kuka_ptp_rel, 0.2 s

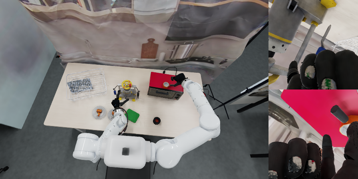R joints 25 -32 -53 -72 -12 -19 -13, 591 -364 273, -2 33 -95, -99 -15 -3, 39, tips -14 -130 195, -6 -184 193, -4 -127 90, 6 -125 86, 10 -127 69. L joints 95 -83 -58 -90 44 36 41, 480 96 122, 71 -56 -43, 66 75 10, 88, tips -73 100 184, -66 216 184, -11 134 94, -1 132 79, 10 126 67. Camera -47 -36 1305, 46 2 -89, 7 -100 1

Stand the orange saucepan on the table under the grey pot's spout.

R: PTP_REL {A1 -1.28, A2 1.02, A3 1.89, A4 0.00, A5 2.22, A6 0.81, A7 1.41}
R: GRIP(37.9)
L: GRIP(89.2)
